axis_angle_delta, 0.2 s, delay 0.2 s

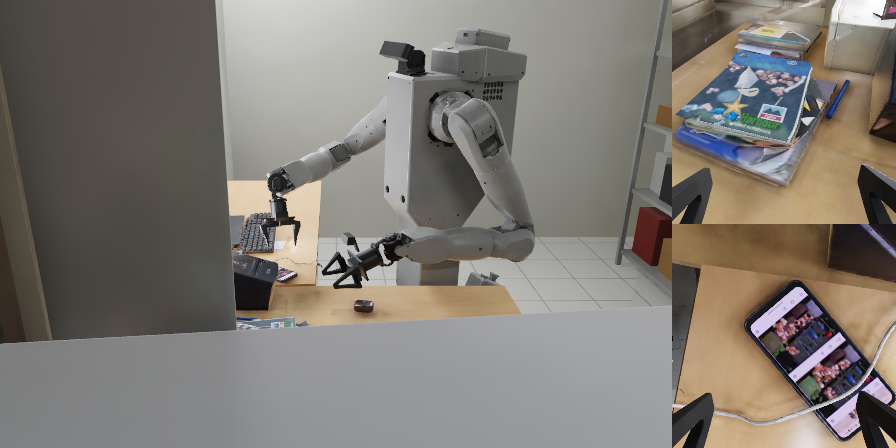R 494 -141 102, 4 41 -91, 99 -14 -2, 89. L 453 254 141, 94 2 -33, 1 -100 -2, 89. Camera 961 1703 867, -32 -88 -34, -94 34 0

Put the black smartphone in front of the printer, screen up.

right position: 2.2 2.0 -1.0; rotation: -0.52 -0.07 0.85 26.5
left position: 0.0 0.0 -0.3
